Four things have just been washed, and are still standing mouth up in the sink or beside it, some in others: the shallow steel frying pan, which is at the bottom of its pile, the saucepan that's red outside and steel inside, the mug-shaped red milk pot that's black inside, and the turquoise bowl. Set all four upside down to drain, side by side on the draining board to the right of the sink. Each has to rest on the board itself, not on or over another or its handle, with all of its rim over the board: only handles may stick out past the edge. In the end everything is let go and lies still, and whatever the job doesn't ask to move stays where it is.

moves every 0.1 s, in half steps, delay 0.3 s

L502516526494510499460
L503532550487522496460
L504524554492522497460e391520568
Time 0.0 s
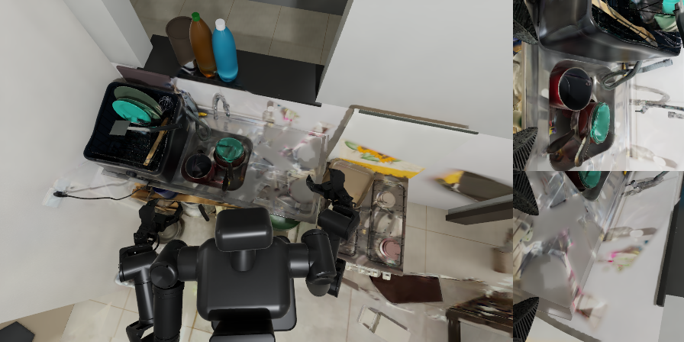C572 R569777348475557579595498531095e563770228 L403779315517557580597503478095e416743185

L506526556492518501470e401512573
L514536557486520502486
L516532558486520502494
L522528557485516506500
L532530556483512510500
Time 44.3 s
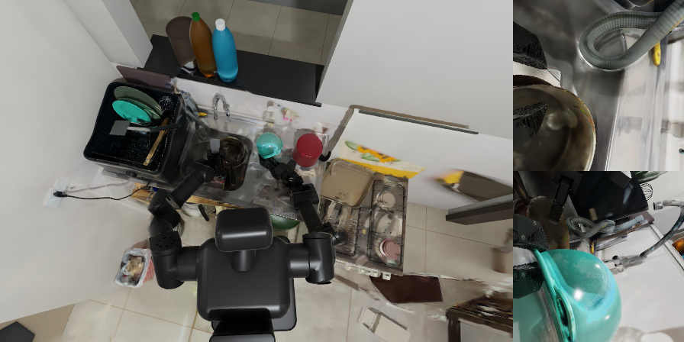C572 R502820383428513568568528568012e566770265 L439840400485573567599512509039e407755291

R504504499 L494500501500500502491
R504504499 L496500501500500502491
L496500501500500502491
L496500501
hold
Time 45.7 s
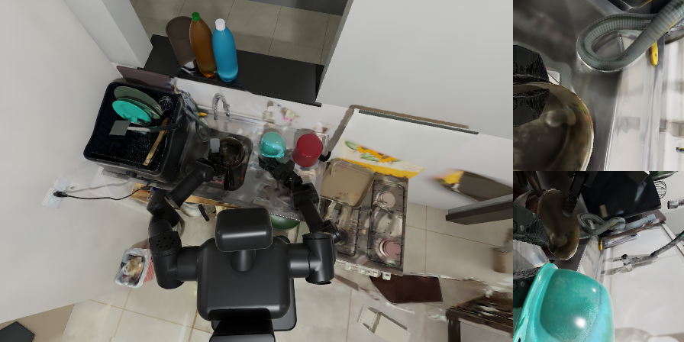C572 R503825383428519567570521569027e568769266 L438838399484573567599514508009e406754291

R539502460 L514438516503500495492
R544504455 L512436512503500495492
R550500453 L515434508506500485492
R553496448 L521434503508498473492e470504474
R534498467 L514456502507498481492e483508478
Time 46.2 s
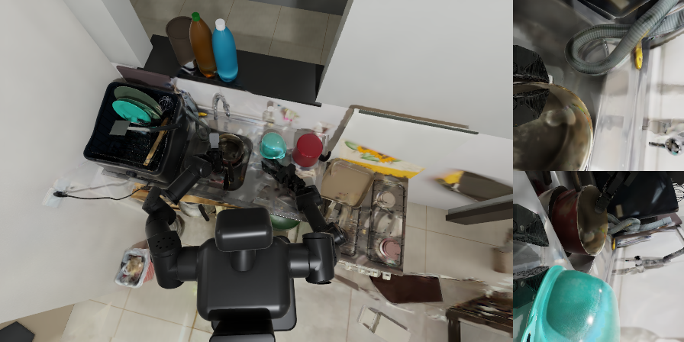C572 R508829377429524566570515570027e572769263 L439827400484573566599514509009e403752292

R510486472509498493523 L516476498507498475492
R498466474521496489523 L523478493509498462492
R499464466525496488517 L517474492510494460492
R501466464525498488506 L517476490510494460492
R499464464524498486500 L521478489510496458492
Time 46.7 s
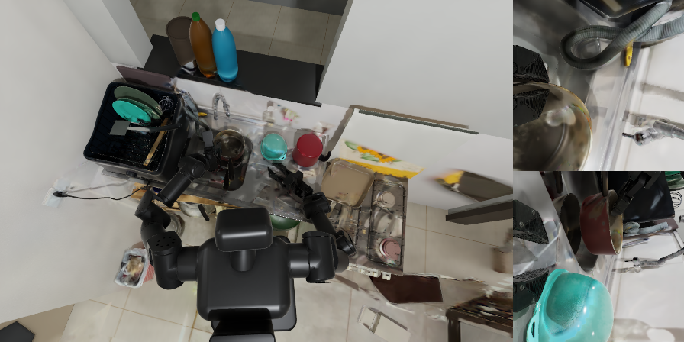C572 R516825369430522567570509571038e580766254 L441818400496572569599495511009e397752287

R501464464524498486500 L515476490510494460492
R499460464523496489500 L513474490510494460492
R499464464521498489500 L514474488512496460492e495522448
R499462466521498489500e511490462 L510474488514496460492e498524446
R497464462521498489500e509490462 L510474488512494458492
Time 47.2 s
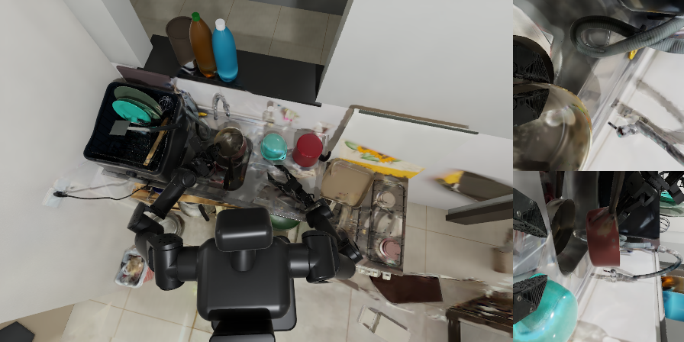C572 R516815361430515570569484571049e585764246 L445814396517564575591460514009e391755275

R495464468519500491500 L511474490511494462492
R494472473513498492500 L507472493512496470492
R497476478511500492500 L507474495510498474492
R498486486507500495500 L508480499506498483492
R496490488504498497500 L502480502506498487492
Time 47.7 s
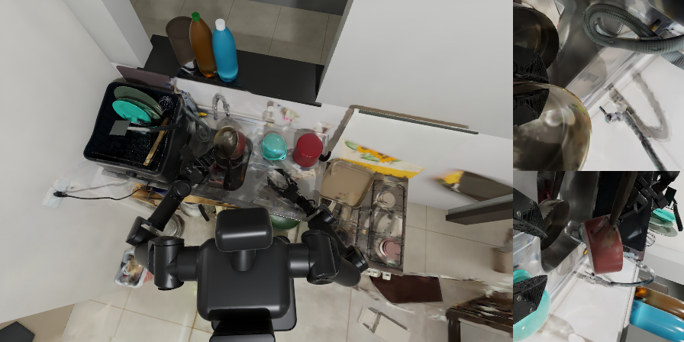C572 R516805353431508572565465567049e588761239 L446810393532549581573432512009e389760264

R497488490506500497500 L507476503508498485492
R497488490505500495500 L507478503506498485492
R496492488504498497500 L507478503506498487492
R499492492504500497500 L505478503507498489492
R497492492504500497500 L505480503507500489492
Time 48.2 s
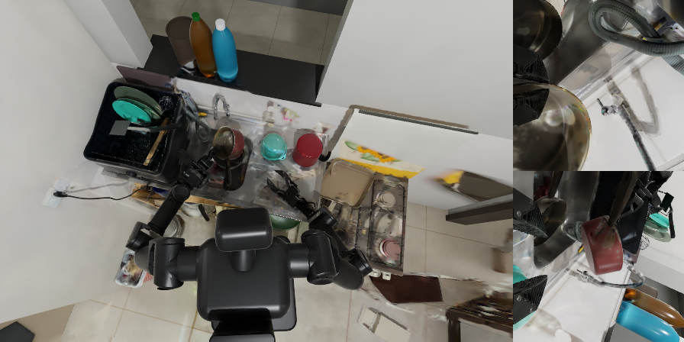C572 R515801350431506572564458564049e590759236 L447808391537541583564423510009e389761260

R497492492504500497500 L505478503506500487492
R499494494504500497500 L503478506505498489492
R499496494 L505480505505498491492
L505480505505498493492
L505484505503500495492
